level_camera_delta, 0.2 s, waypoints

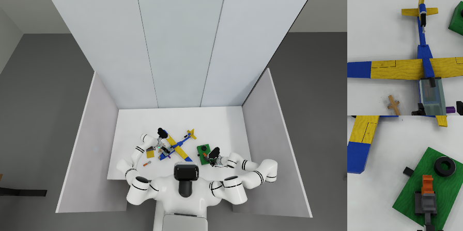R 278 1434 329, -17 97 20, 74 0 67, 23. L -84 1403 425, 33 94 5, 61 -17 -78, 59. Camera 1522, -2 89 46, 100 2 0

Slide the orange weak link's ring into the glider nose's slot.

R500500500500501500501 L498490500500500500501
